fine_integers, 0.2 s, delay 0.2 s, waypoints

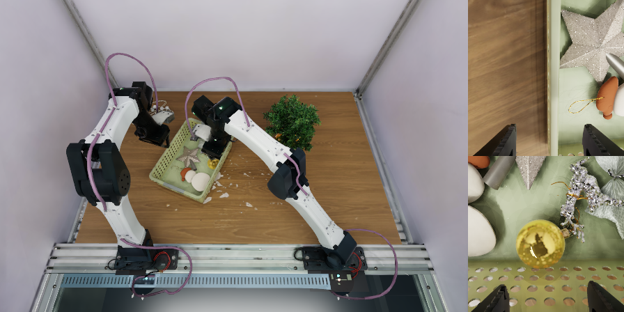R 343 89 105, 6 17 -98, 92 -40 -1, 46. L 370 281 119, 4 -16 -99, -39 -91 13, 39. Camera -112 19 849, 51 0 -86, 0 -100 0
34279,8867,10502,-25250,-16582,-2227,4601,37039,28099,11916,29301,-5883,1110,3943

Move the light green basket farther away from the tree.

34277,8865,10495,-25345,-16568,-2307,4674,37721,27071,8530,29424,-5803,1436,3948
